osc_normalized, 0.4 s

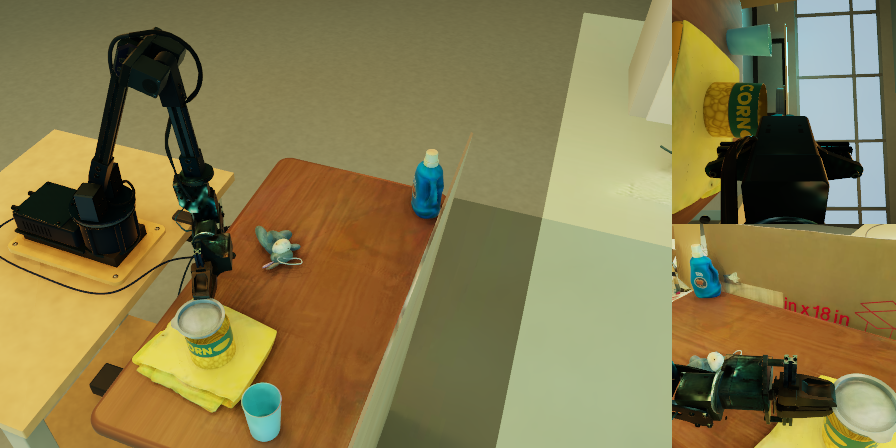R 234 -107 89, 44 -90 -4, -2 -5 100, 2. Camera 600 -584 730, -26 70 -67, 94 35 0

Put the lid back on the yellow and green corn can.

[-0.007, 0.003, -0.078, 0.003, -0.007, 0.009, 1.00]
